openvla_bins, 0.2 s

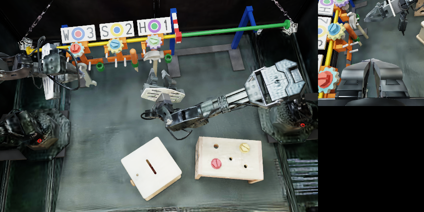R -4 -118 935, -22 -77 59, 87 12 48, 37. L -235 -95 801, 72 -1 69, 9 99 -9, 0. Camera 1003, -2 -37 -93

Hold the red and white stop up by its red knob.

130 127 123 127 102 140 152 120 114 127 114 123 103 0
